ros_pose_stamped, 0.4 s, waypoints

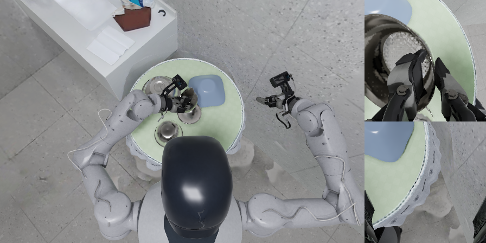R 484 -347 228, 69 37 -62, 46 -89 -2, 120. L 448 -12 178, 21 -80 -57, -77 -49 40, 8. Camera 43 14 1142, 32 1 -95, 0 -100 -1
right_pose: {position: {x: 0.4838, y: -0.3471, z: 0.2282}, orientation: {x: -0.876, y: -0.207, z: -0.420, w: 0.112}}
right_gripper: {position: 0.1198}
left_pose: {position: {x: 0.4475, y: -0.0120, z: 0.1776}, orientation: {x: 0.815, y: -0.347, z: 0.283, w: 0.367}}
left_gripper: {position: 0.0083}

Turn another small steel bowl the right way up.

right_pose: {position: {x: 0.4827, y: -0.3549, z: 0.2330}, orientation: {x: -0.875, y: -0.209, z: -0.425, w: 0.102}}
right_gripper: {position: 0.1200}
left_pose: {position: {x: 0.3768, y: -0.0695, z: 0.1457}, orientation: {x: 0.766, y: -0.530, z: 0.283, w: 0.231}}
left_gripper: {position: 0.0000}
